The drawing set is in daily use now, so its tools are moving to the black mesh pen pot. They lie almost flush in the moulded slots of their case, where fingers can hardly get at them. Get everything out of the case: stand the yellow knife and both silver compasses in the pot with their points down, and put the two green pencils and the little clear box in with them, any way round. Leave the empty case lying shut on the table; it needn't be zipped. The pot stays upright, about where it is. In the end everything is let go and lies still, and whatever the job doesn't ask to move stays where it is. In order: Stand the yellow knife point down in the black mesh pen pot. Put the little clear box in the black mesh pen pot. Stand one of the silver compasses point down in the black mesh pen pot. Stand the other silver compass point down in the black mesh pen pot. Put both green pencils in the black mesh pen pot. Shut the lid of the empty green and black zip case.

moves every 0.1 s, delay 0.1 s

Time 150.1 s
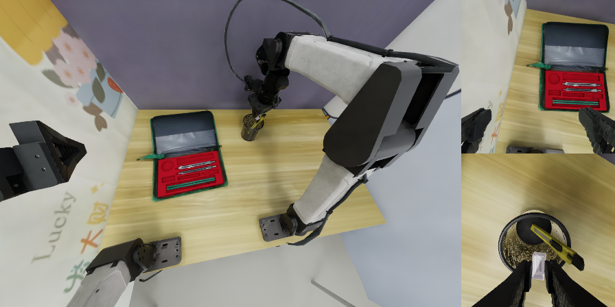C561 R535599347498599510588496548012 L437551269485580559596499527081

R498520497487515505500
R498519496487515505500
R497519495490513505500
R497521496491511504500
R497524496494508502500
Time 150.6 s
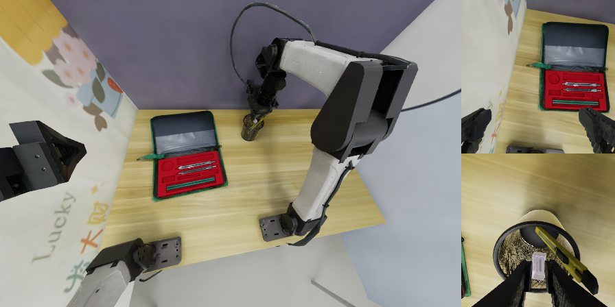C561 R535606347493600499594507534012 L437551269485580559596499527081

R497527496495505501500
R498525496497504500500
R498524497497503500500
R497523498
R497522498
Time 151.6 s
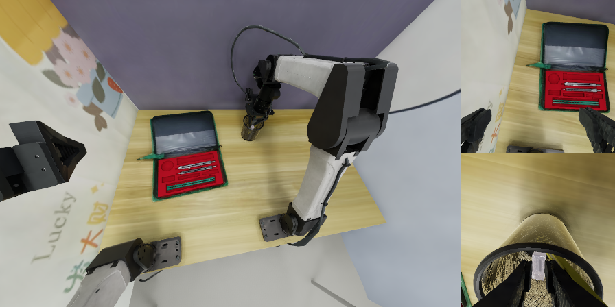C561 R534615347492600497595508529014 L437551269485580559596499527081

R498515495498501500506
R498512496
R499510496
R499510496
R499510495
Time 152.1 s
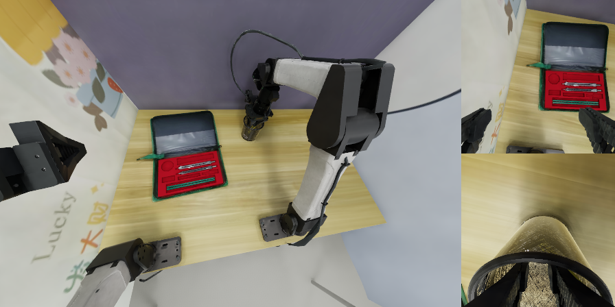C561 R534616347492600497595509529018 L437551269485580559596499527081

R499509495
R499507497
R499504499
R499502499
R499502499
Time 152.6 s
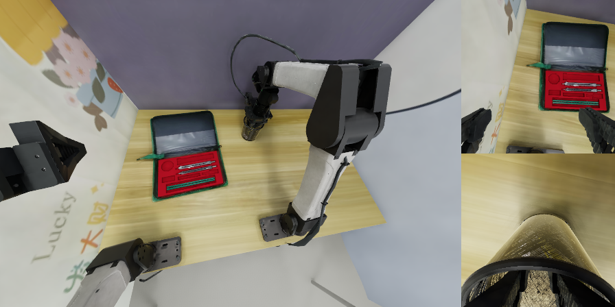C561 R534618346492600496596509528018 L437551269485580559596499527081

R499502499
hold
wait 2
R502487499
R503473500
R504458500
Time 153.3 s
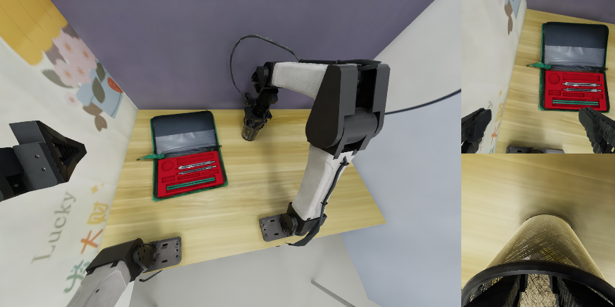C561 R534618346492600494596509528018 L437551269485580559596499527081

R505447502501499500500
R503448496502496500500
R500452489501492501500
R494461481503487502500
R488463480507482503500
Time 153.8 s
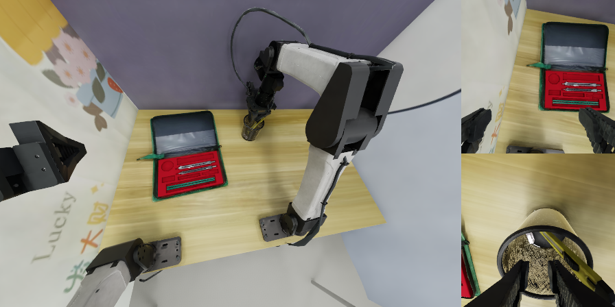C561 R534606346492599493594509532018 L437551269485580559596499527081

R480468478510478505500
R476476477511476506500
R475484480512475507500
R475487484513474507500
R474487487515474508500
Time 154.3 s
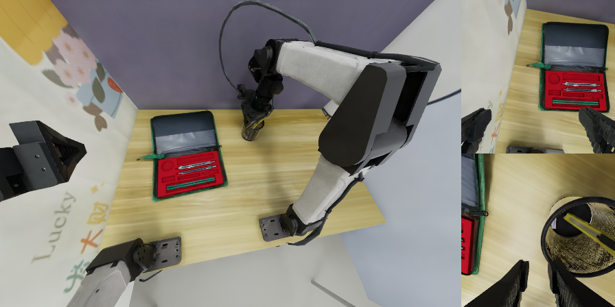C561 R526603334489599496581511557018 L437551269485580559596499527081

R473487488516474509500
R473487488516474509500
R472488489515474509500
R472489490515474510500
R472490489515474510500
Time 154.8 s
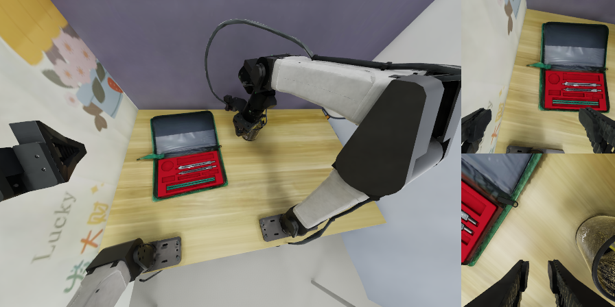C561 R515606324482598501556509582018 L437551269485580559596499527081

R472491488515474510500
R471490488515474510500
R470491488515474510500
R471491489515474510500
R471493489515474511500
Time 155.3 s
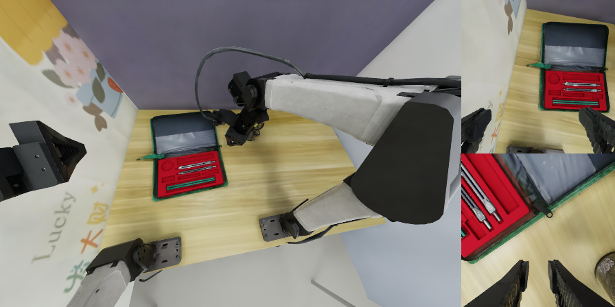C561 R507609315475597503530505595018 L437551269485580559596499527081

R471493489515474511500
R471494489515474511500
R470494489515474511500
R470496489514475511500
R471497490513477511500
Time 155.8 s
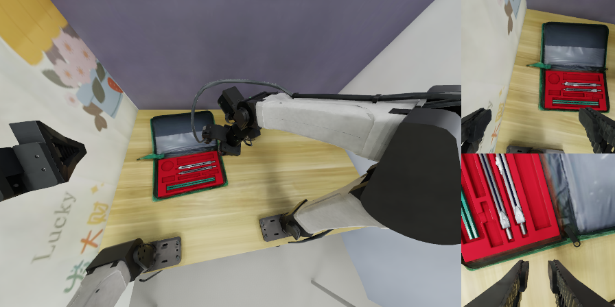C561 R499614306468595503499497600018 L437551269485580559596499527081

R476494495512482511500
R479495498510487510500
R482495500509491509500
R483495500507492508500
R485495500506494507500
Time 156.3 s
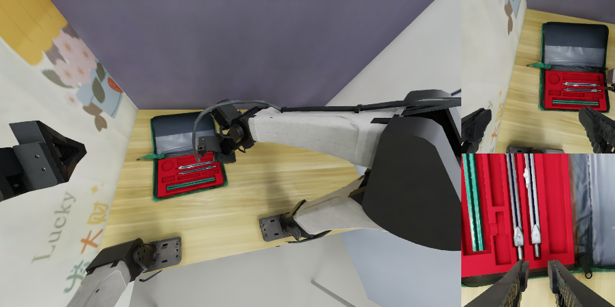C561 R494619302462593503484490598018 L437551269485580559596499527081

R487495501505495506500
R488497500505495505500
R489498500504495505500
R490499500503495504500
R491499500503496504500
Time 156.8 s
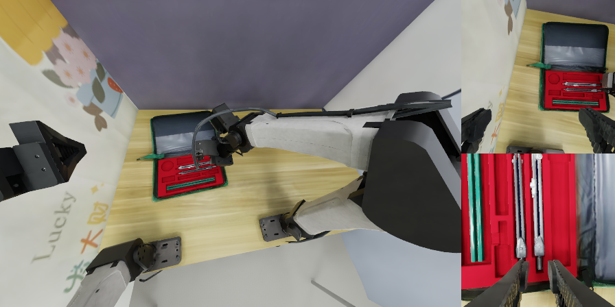C561 R492620301460591504479486597018 L437551269485580559596499527081

R492497500503497504500
R493494501503498504500
R494493503502498504500
R495492504502499504500
R495492503502499504500
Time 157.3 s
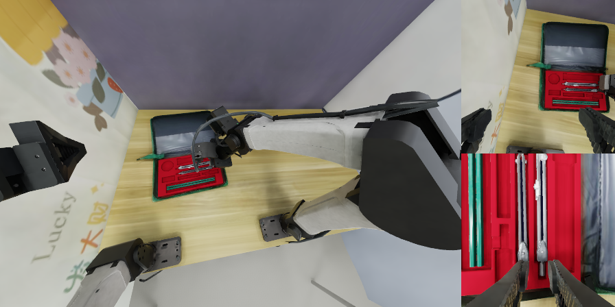C561 R491621300459591504478485596018 L437551269485580559596499527081

R495492503502499503500
R496493503502499503500
R497493502501499502500
R497493502
R498494502
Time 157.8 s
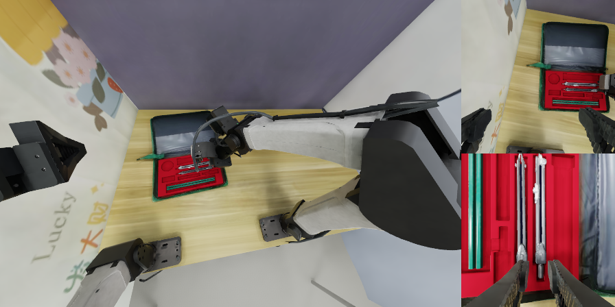C561 R490621300458591504477485596018 L437551269485580559596499527081

R498494502
R498494502
R498494502
R499495502
R500498501
hold
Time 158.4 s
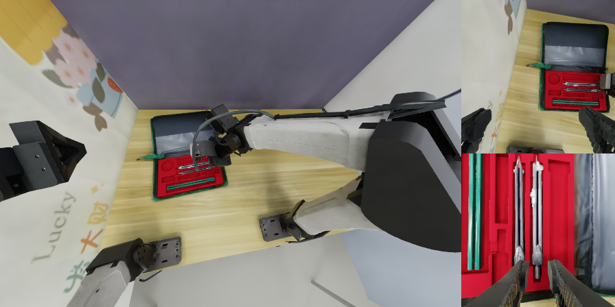C561 R489619301456590505477483596018 L437551269485580559596499527081

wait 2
R498504501
R495507502
R493510504
R492512504
R492514504
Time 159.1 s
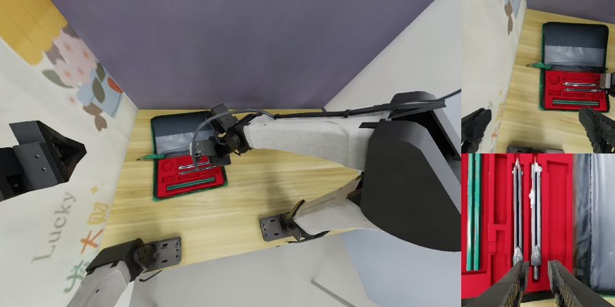C561 R489620301456590505477483596018 L437551269485580559596499527081

R494515502
R496515503
R497514502
R498515501
R500515500
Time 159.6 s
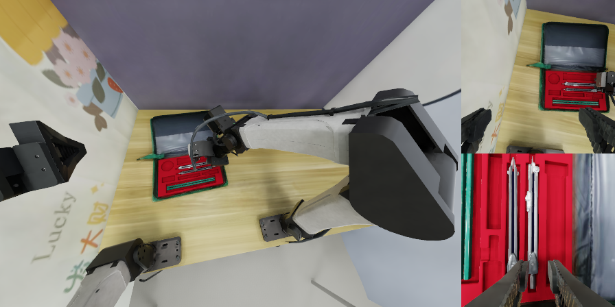C561 R487622302456589506477482596018 L437551269485580559596499527081

R501514499
R502514498
R502514497
R502514497
R502514497
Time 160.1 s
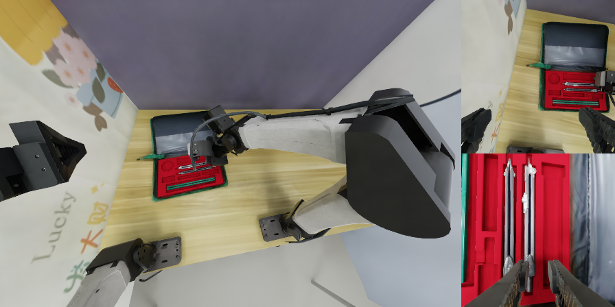C561 R486623303455589506477482596018 L437551269485580559596499527081

R503512496
R503508497
R502504498
hold
R501502500
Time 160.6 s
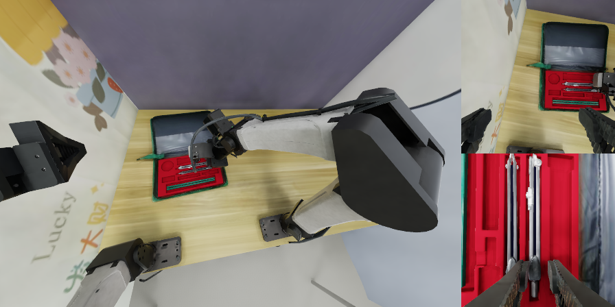C561 R487625302456590505477484596018 L437551269485580559596499527081

R501503500
R501504501
R501505500
R501505501
R501506501
R501506501
R501506501
R501506501
R501506501
R501505501
R501505501
R501506501
R501505501
R502503500
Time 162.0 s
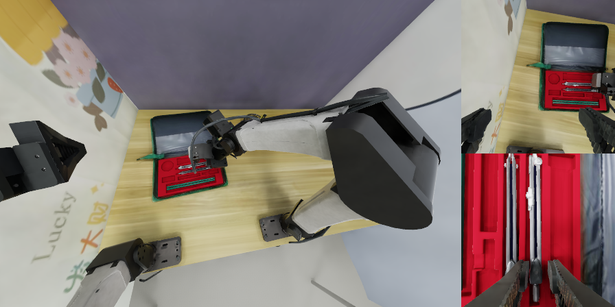C561 R487626302456590505477484596018 L437551269485580559596499527081

R502502500
R502503500
R502505500
R502505500501499499494
R502504500501499499494
R502504501501500499491
R502504502501500499493
R502504502501500499493
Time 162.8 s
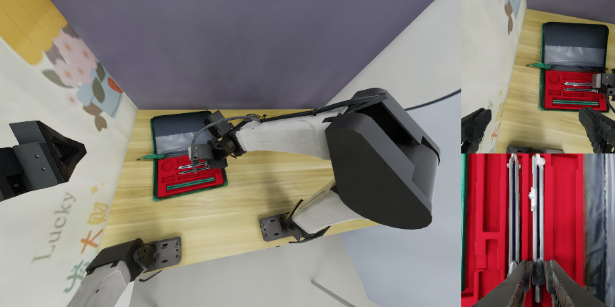C561 R487626301456590504477485596011 L437551269485580559596499527081

R502504503502500499495
R502504503502500499495
R502498503502500499504
R502493503
R502487503
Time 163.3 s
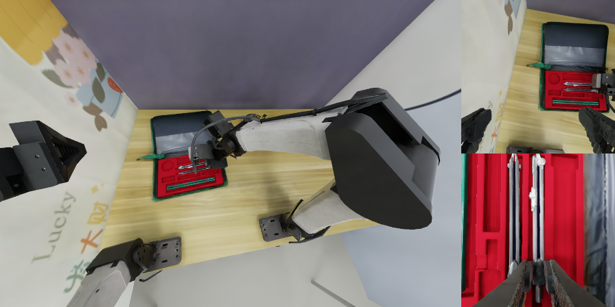C561 R487626301456590504477485596011 L437551269485580559596499527081

R502481503
R502478503
R501475505503500500504
R499475505503500501500
R497476506503500502504
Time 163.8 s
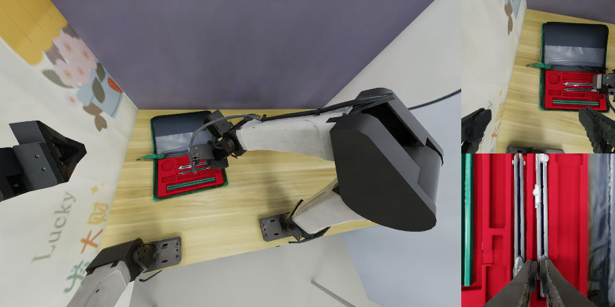C561 R488625300459591503477487596001 L437551269485580559596499527081

R500500500500500500504
R500500500
hold
R500497500
R500497500
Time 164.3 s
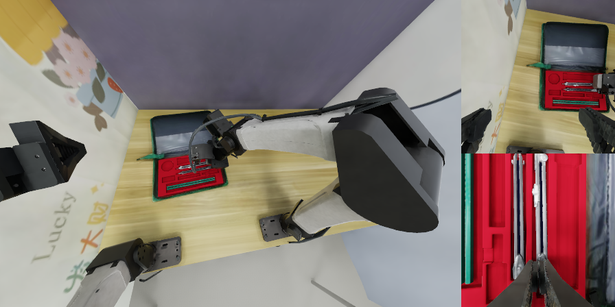C561 R488625300459591503477486596000 L437551269485580559596499527081

R503491502501500501514
R506484505502500502510
R508478507502499502515
R510471508503499503508
R505473505503499504505
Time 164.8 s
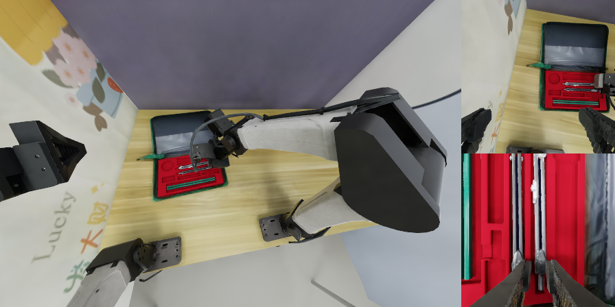C561 R490625301460591503477486596018 L437551269485580559596499527081

R499476501503498504500
R495482498502498504500
R494486496501498503500
R495486497501498503500
R495486497501498503500
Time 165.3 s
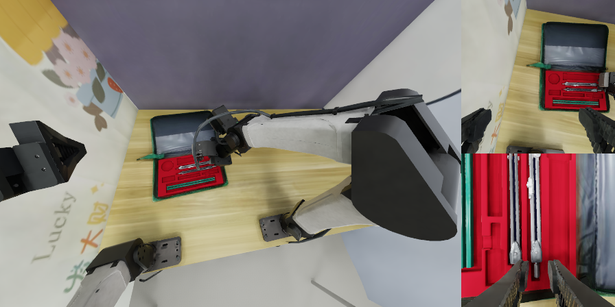C561 R490622302459591505477485596018 L437551269485580559596499527081

R497486499501499503500
R497486499501499503500
R497486499501499503500
R497486499501499503500
R497487499
R497490499
R497494499
